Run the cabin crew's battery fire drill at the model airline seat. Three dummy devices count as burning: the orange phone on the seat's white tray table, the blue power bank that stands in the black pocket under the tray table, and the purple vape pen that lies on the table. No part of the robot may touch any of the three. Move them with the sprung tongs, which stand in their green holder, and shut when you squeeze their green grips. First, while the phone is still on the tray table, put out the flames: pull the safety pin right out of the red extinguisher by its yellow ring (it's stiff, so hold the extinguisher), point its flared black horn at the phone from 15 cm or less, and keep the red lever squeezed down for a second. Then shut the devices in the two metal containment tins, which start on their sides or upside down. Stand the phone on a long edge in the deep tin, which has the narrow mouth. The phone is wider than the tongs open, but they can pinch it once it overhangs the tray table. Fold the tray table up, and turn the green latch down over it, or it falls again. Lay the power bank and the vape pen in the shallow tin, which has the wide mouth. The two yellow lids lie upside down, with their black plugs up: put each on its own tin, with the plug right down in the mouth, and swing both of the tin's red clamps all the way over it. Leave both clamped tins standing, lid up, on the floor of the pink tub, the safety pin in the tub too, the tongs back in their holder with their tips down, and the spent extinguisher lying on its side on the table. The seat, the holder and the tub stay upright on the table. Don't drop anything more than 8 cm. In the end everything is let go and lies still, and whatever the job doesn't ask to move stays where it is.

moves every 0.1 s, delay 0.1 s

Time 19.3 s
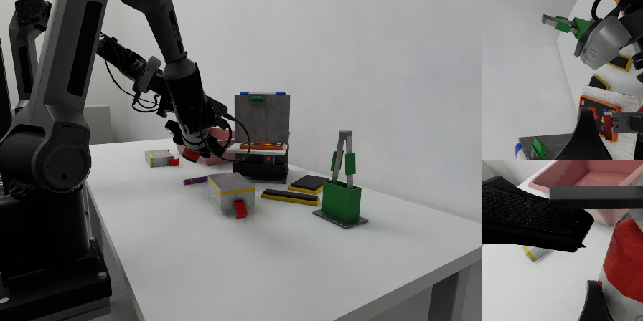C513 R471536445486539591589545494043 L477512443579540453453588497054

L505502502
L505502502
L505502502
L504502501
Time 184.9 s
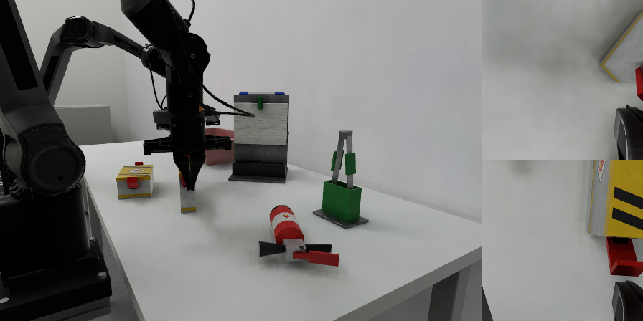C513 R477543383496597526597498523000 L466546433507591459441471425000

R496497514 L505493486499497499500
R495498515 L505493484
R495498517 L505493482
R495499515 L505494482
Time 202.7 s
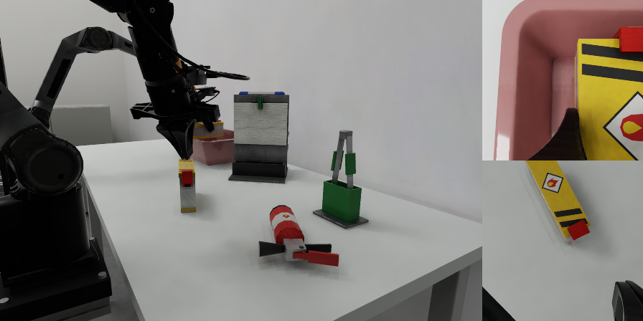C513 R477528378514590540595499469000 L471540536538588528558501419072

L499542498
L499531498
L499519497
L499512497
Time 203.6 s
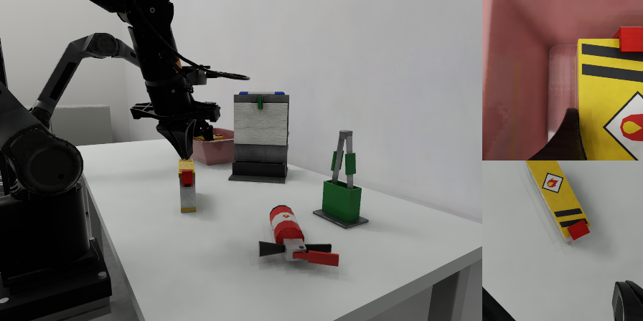C513 R477528378514590540595499469000 L471552536537588528558501419072

L498506497
L500503498
L500502499
hold
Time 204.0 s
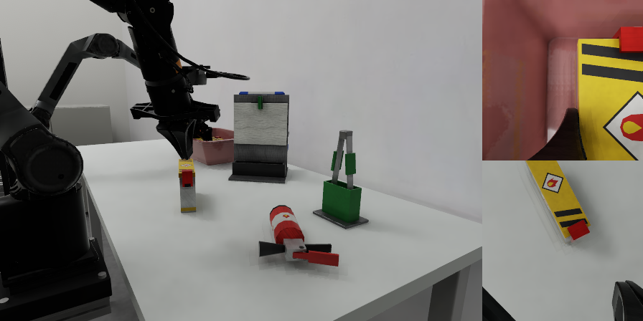C513 R477528378514590540595499469000 L471553536536589527558501419072

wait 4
L500501499500501501514
L500501499500501501514
L500501499500501500511
L499502499
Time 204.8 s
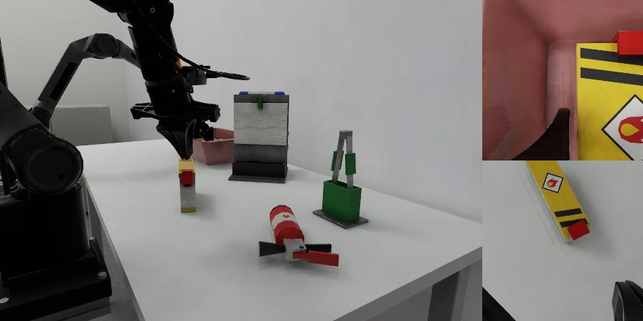C513 R477528378514590540595499469000 L471553536537589528558501419084

L498503498
L497503498
L493492492499501502500
L489480486498502503500
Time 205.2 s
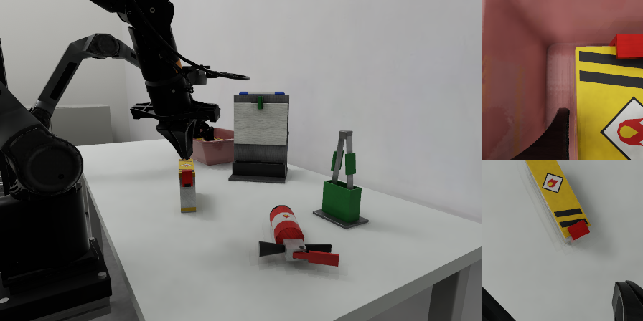C513 R477528378514590540595499469000 L471553536537588528558502418084

L494470463495511505500
L502464444493521506500
L509468426491531507500
L512471417491536506500
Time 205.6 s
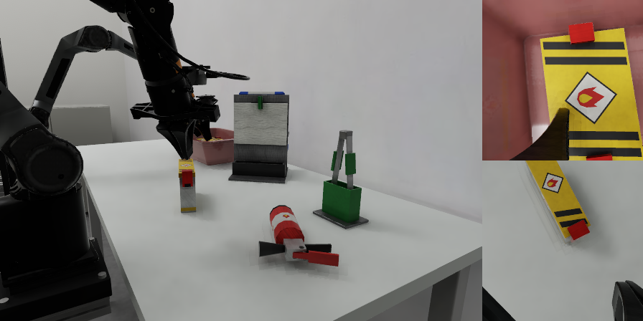C513 R477528378514590540595499469000 L470543525536591519545501411084

L510477414493541504500
L508481413494544503500
L506485412496546501500
L504488411496547500500
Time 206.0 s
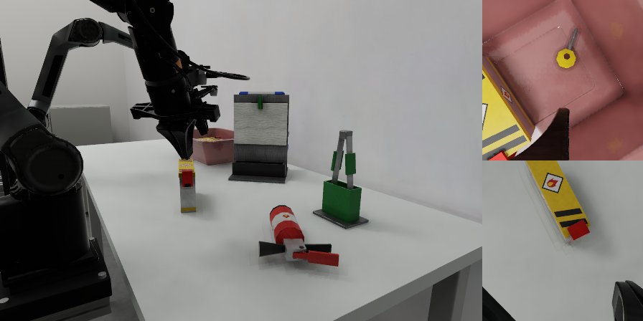C513 R477528378514590540595499469000 L474536497535594495499495400084

L502488411495546497500
L500488411493545495500
L499487411492544493500
L497487411491543492500
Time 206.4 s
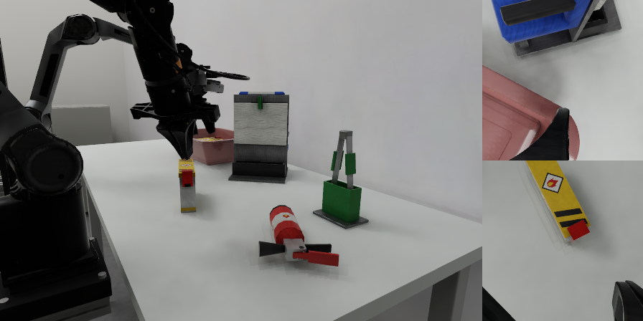C513 R477528378514590540595499469000 L475533469530592473449492414084

L494489411490543490500
L491491411490544489500
L489496420490540489500
L487499428490537490500
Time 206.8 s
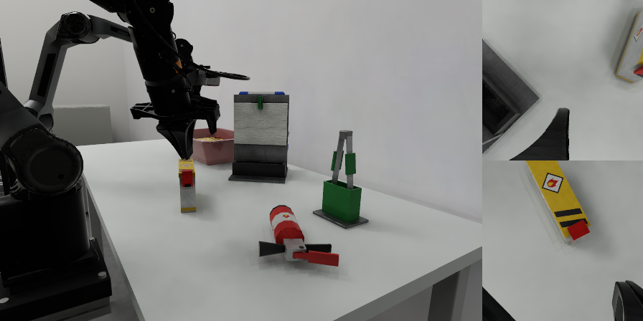C513 R477528378514590540595499469000 L474529441523585452414495450084

L489501446491527493500
L490501460493520495500
L493500477495511498500
L495500488497505500500
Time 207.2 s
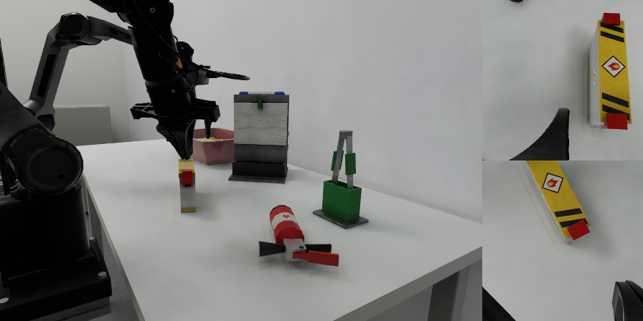C513 R477528378514590540595499469000 L471529424515579441402502478084

L497501494497502502500
L497501496497501502500
L497501496498501502500
L497501497498501502500
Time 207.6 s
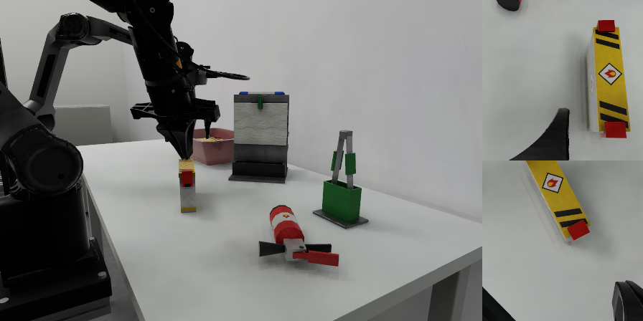C513 R477528378514590540595499469000 L471529423515578439402503480084

L497501497498501502500
L498501498
hold
hold
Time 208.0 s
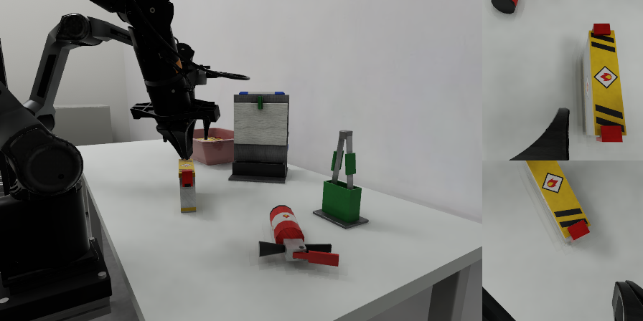C513 R477528378514590540595499469000 L470529422513577438402501481084

hold
hold
L502510493500500501466
L503520485500499501466
L505528477500499500481
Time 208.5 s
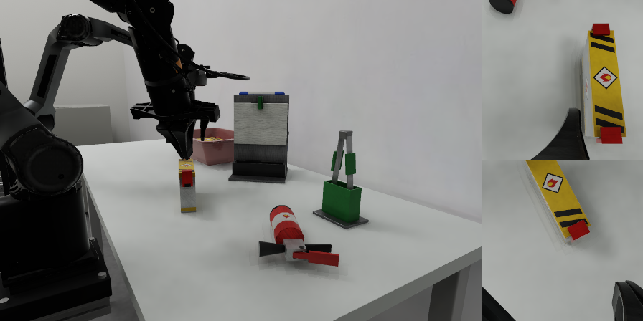C513 R477528378514590540595499469000 L470531421512577438402500482061

L506531473
L507530475
L506528478
L505524481
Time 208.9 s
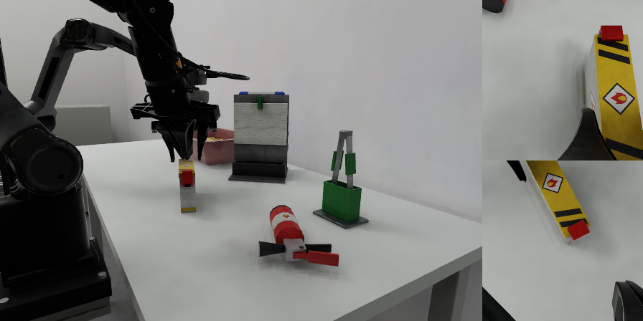C513 R477528378514590540595499469000 L472540413512577437402500481051

L504521484
L503513490
L502507495
L501503499
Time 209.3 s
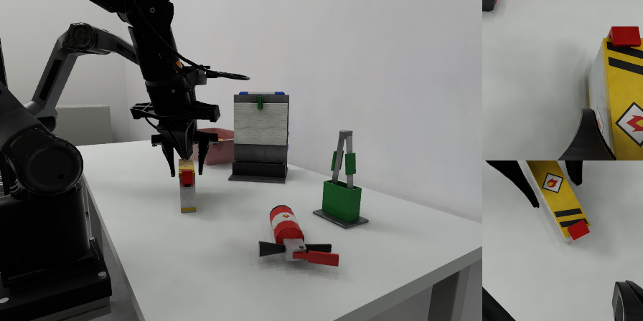C513 R477528378514590540595499469000 L473546408512577437402500481051

hold
hold
hold
hold
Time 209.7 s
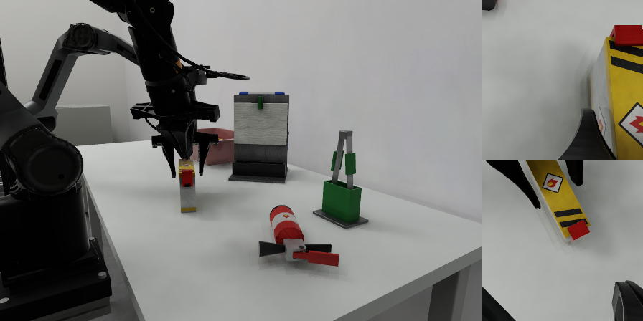C513 R477528378514590540595499469000 L473547408512577438402500481051

hold
hold
hold
L500499500500500500460
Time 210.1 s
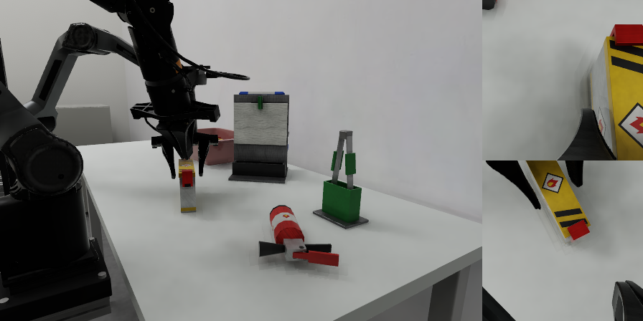C513 R477528379514590540595499469000 L473547408513577438402500481051

L500499500500500500460
L500499500500500500465
L500500500500500500470
L500500500500500500470
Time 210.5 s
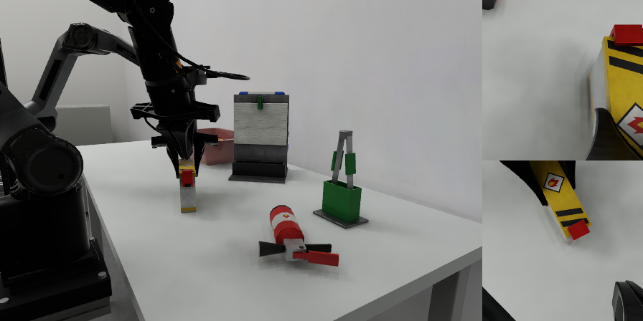C513 R477528379514590540595499469000 L473547408512577438402500481032

L500499500500500500470
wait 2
L500486502
L501472505501498500490
L503463526504489503490
L506457547506479504490
L509455563507470504490
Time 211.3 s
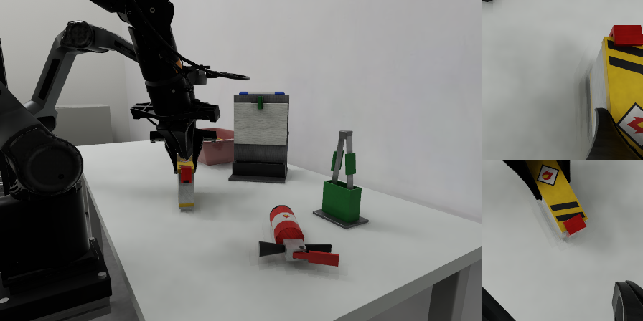C513 R477528379514590540595499469000 L472543411512580442403497476032

L509459574508465504490
L506464577508462505490
L503467577508460504490
L502468577507458502490
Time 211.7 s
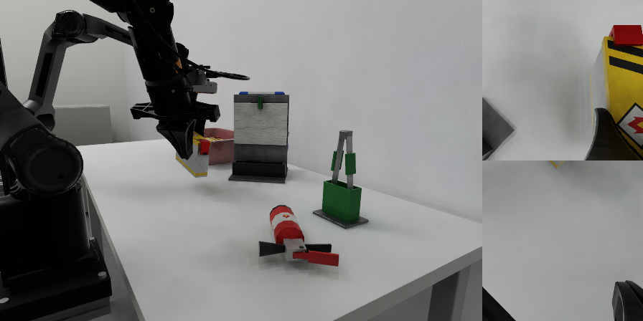C513 R477528379514590540595499469000 L473534431523586455415495447032

L502468577507457499490
L506469579506456496490
L509470580506456493490
L512472581505458490490
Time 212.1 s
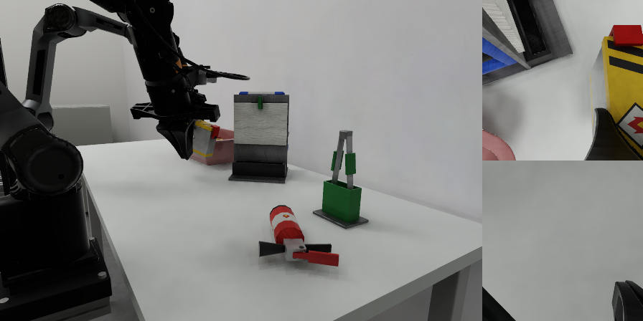C513 R477528379514590540595499469000 L473527457535591479453498412032

L513473582505459488490
L515474582504461487490
L515475583504463485490
L515477584504464484490
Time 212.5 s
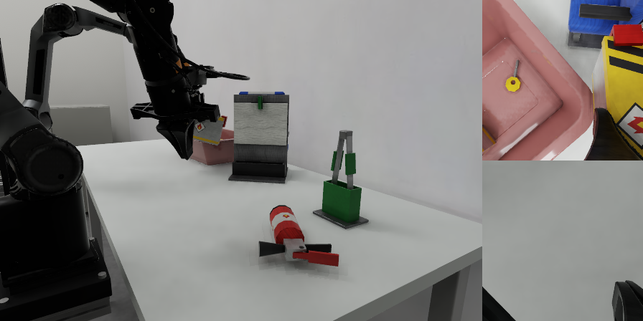C513 R477528379514590540595499469000 L476524481545589501496503400032

L513482589505463484490
L512487583503464484490
L513489577502465483490
L513489560502473484490
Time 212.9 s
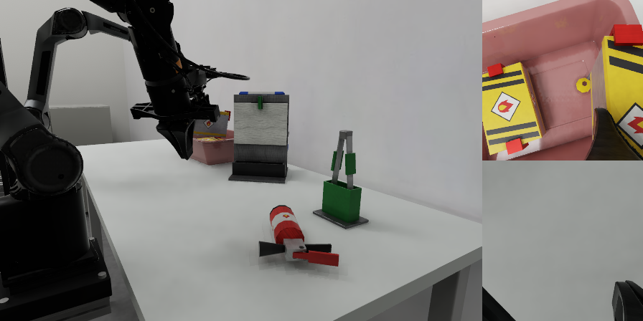C513 R477528379514590540595499469000 L478525506548585523537504407032

L513488545503480486490
L512484528503489489490
L511480517504495490490
L510477512504498492490
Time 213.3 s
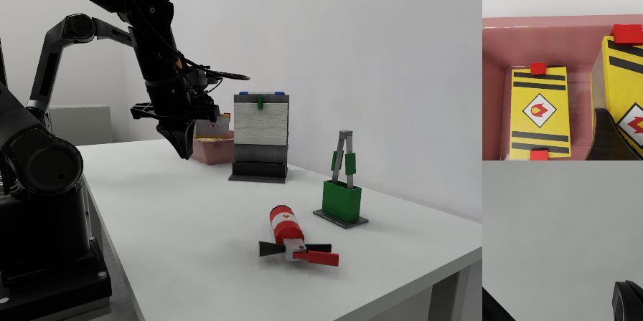C513 R477528379514590540595499469000 L479528518547582533556501417032

L510477510505499492490
L509478510505499493490
L508478510504500493490
L507480508504500494490
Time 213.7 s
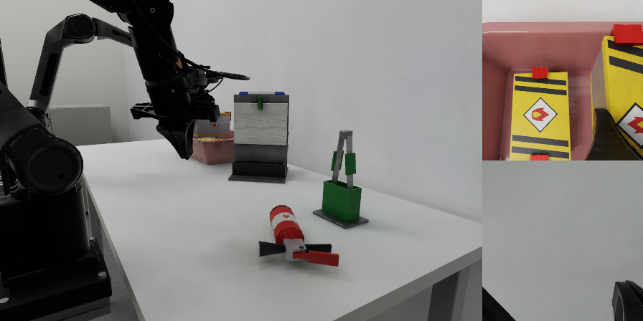C513 R477528379514590540595499469000 L480527519548580534557501418032

L505485504503500496490
L502491502
L500494501
L500496500
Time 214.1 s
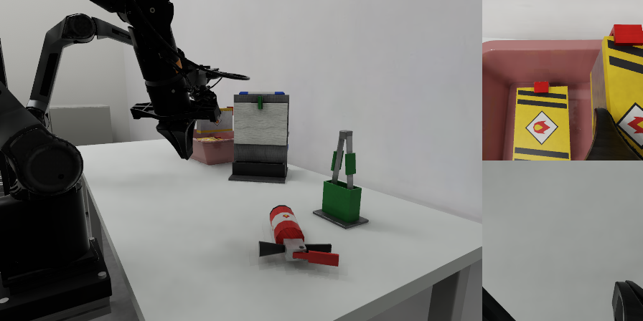C513 R477528379514590540595499469000 L482523521551578536557501418032

L500498500
hold
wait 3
L500512501
L500523503500499501490
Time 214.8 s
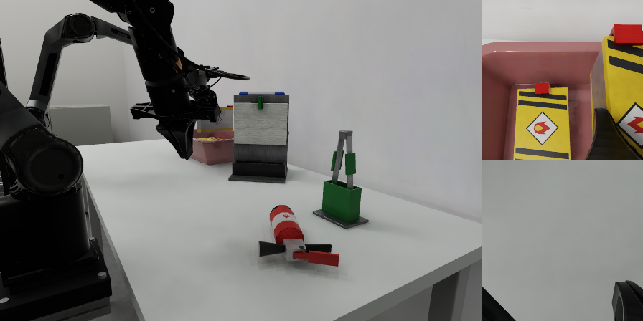C513 R477528379514590540595499469000 L482523521552577537557500418032

L500539502
L499552501
L498558500499499503490
L498557499499500503490
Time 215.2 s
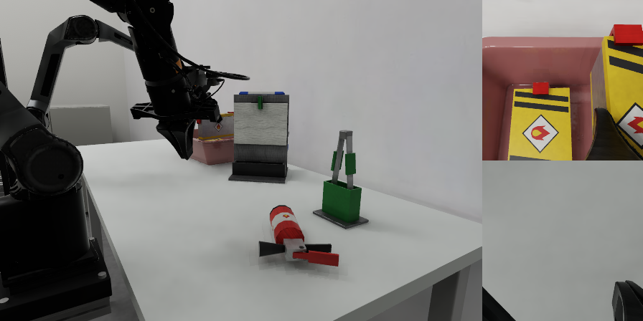C513 R477528379514590540595499469000 L483531522553576538558501419032

L498544499
L498532499
L498520499
L498514498
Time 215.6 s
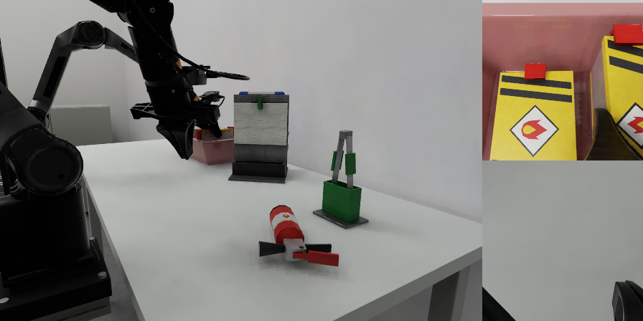C513 R477528379514590540595499469000 L483542522552576539558501419032

L497512498
L496512498498500503490
L495513499498500503490
L495513498499500503490
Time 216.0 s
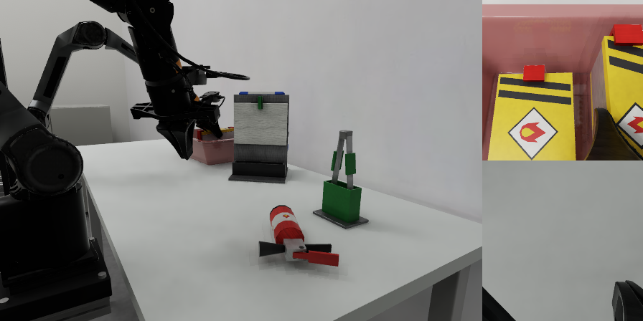C513 R477528379514590540595499469000 L483542522553576539558501419032

L496511498499500503490
L497508499
L498504500
hold
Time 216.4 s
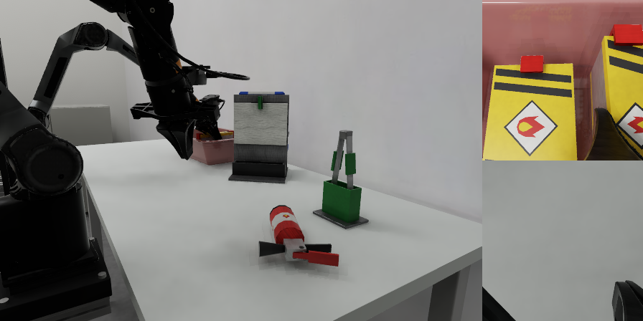C513 R477528379514590540595499469000 L482545522551577538558501419032

hold
R500500500500500500540 L499501500500500500516
R500500500500500500540 L499501500500500500516
R500500500500500500540 L499501500500500500513
R500500500500500500540 L498502500
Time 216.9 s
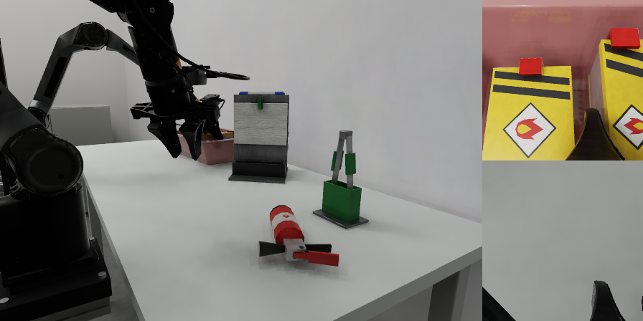C513 R477528379514590540595499469039 L483544521552576538558501418046

R500500500500500500534 L497503500
R500500500500500500518 L497503500
L497503500
L497503500
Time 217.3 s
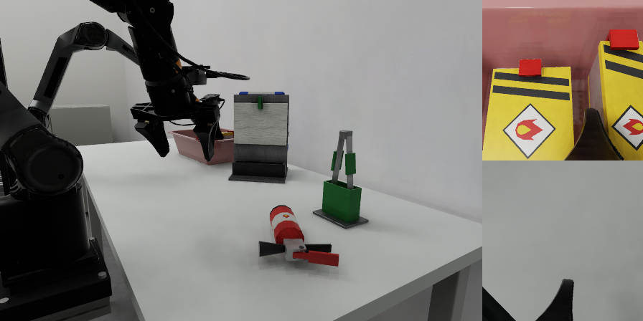C513 R477528379514590540595499469079 L483544521553576538558501418046

L498503500
L498502500
L490491495
L482480489499499501500
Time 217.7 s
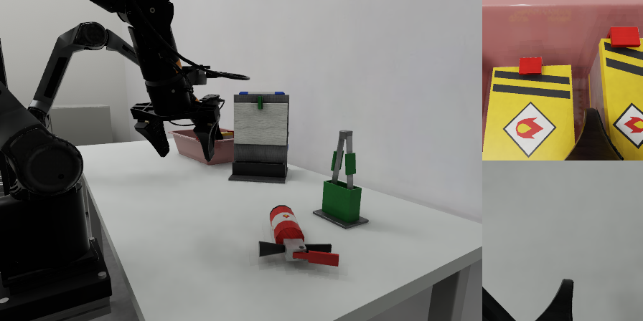C513 R477528379514590540595499469080 L482545521552577538558501418046

L469462481499501501500
L461449476500504500500
L459447474500506500500
L461450475499506499500
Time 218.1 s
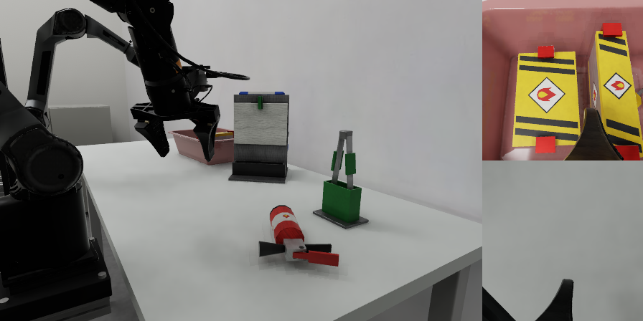C513 R477528379514590540595499469080 L472531516553576537556501417046

L470463480499505500500
L478475485499504500500
L488489491
L494497495
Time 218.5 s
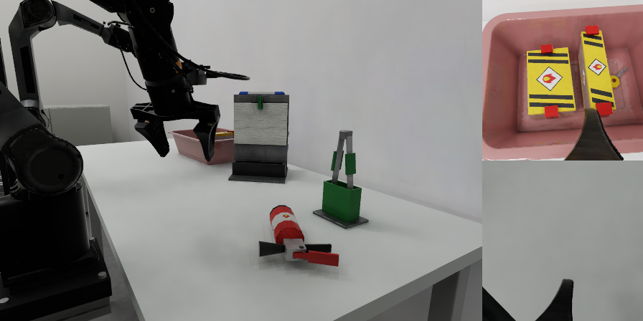C513 R477528379514590540595499469080 L462517510556575535551501414046

L498501497
L500502498
L500501499
hold
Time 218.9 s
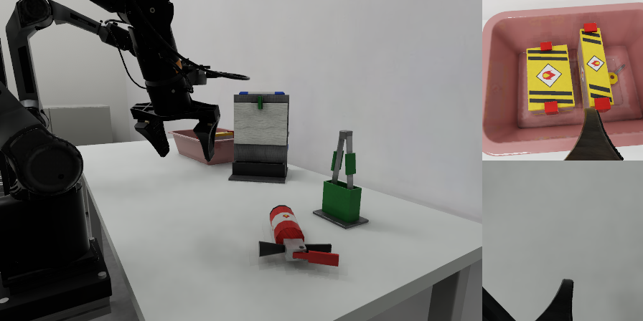C513 R477528379514590540595499469080 L461517509556576534551501414046

hold
hold
hold
hold
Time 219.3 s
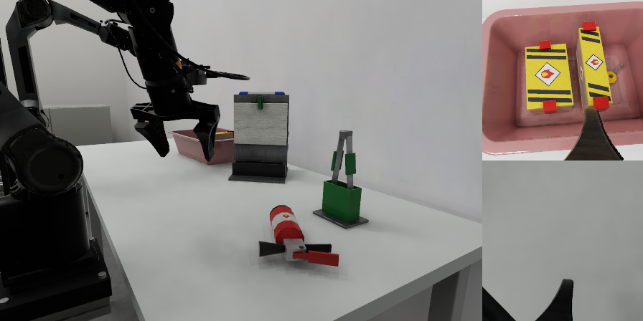C513 R477528379514590540595499469080 L461517509556576533551500414046

hold
hold
hold
hold
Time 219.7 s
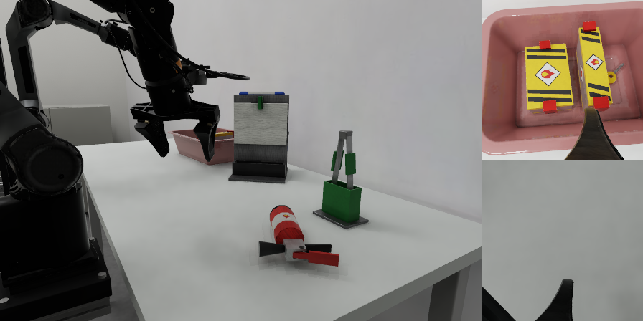C513 R477528379514590540595499469080 L461517509556576533551500414046

hold
hold
hold
hold
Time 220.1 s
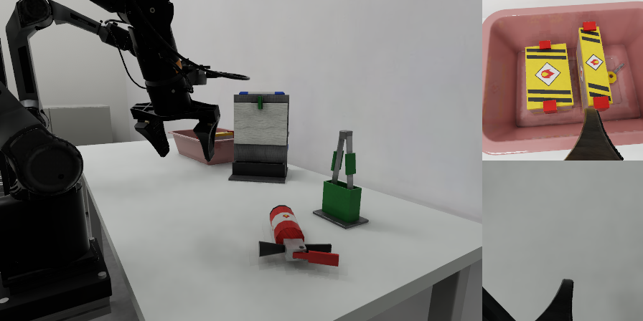C513 R477528379514590540595499469080 L461517509556576533551500414046

hold
hold
hold
hold
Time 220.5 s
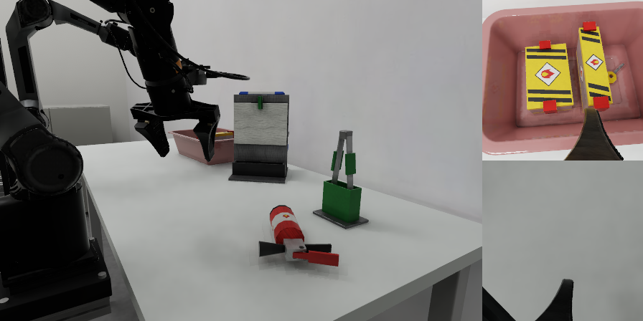C513 R477528379514590540595499469080 L461517509556576533551500414046

done
